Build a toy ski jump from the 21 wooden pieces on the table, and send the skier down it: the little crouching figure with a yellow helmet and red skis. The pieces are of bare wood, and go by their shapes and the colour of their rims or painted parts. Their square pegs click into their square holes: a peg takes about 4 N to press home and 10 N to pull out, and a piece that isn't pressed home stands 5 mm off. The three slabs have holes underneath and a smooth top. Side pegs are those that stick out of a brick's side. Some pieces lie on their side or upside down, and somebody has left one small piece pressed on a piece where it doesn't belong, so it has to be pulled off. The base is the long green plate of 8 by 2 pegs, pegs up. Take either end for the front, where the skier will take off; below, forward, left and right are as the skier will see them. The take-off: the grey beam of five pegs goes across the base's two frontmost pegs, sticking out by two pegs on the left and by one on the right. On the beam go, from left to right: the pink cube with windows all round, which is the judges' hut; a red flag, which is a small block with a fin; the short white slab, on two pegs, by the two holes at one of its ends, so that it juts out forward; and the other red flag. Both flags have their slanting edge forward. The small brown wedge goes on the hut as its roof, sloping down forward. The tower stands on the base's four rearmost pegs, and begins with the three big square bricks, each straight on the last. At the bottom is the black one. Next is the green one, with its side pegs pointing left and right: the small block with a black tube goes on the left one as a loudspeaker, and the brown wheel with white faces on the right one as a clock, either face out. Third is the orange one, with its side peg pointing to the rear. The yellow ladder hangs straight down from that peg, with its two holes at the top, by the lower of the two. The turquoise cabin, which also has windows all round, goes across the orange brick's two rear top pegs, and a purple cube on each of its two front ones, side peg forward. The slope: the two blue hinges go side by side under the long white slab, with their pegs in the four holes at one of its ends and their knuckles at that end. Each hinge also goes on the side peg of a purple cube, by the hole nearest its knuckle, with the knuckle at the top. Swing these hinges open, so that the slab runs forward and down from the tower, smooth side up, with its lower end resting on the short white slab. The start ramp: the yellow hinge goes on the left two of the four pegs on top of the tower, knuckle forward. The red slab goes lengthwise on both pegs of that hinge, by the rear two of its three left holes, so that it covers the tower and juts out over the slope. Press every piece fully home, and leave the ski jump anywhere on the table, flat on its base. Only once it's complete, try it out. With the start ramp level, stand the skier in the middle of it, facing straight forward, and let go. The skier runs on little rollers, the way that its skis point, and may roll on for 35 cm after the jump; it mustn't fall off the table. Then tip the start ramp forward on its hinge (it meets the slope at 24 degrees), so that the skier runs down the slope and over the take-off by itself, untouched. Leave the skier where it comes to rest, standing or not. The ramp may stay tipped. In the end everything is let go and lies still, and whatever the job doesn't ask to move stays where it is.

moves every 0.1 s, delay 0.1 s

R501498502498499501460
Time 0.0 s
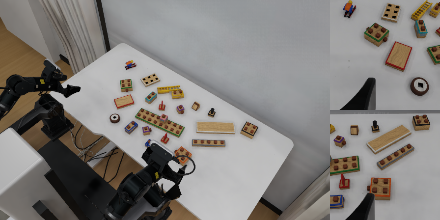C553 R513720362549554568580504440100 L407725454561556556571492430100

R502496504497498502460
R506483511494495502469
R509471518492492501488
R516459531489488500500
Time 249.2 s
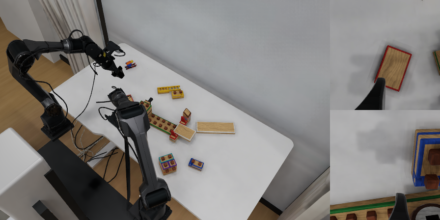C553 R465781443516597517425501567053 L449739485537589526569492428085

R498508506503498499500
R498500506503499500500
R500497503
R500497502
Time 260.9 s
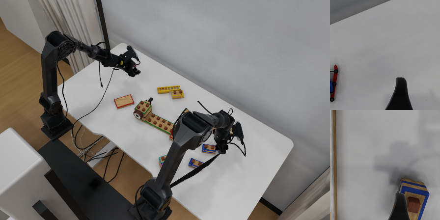C553 R569781410512599510510509401053 L471765516556570543547516413054

R513462518513465466500 L541547480499526480500
R503459524514464468500 L536544471495525480500
R488457528515462470500 L531535471494520483500
R477457529515461472500 L529528475494515485500
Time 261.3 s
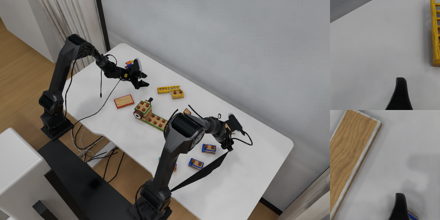C553 R573771413538587533548512413053 L483783511578558523523508403054

R462457529516461476500 L524516485496508490500
R452458528517460479500 L520508492497504493500
R441460524517461483500 L514501495498502496500
R434463519518462486500 L510498496499501497500
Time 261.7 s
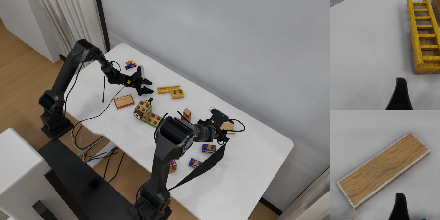C553 R561759421537569562582507443053 L489791507584552513514502401054

R428465513518463488500 L506497495499501497500
R424466507517464490500 L504497495
R425469501516467492500 L504497496
R427472497515469494500 L504497496
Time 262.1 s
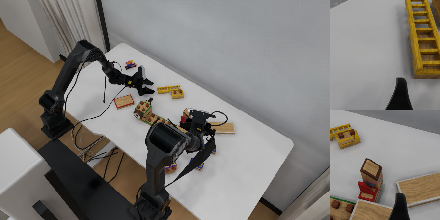C553 R539750423515552584598504480053 L490791507585551513514502401054

R437477494513474496500 L503498496
R446479493511478498500 L502499497
R461484494508484499500
R471488495506488499500
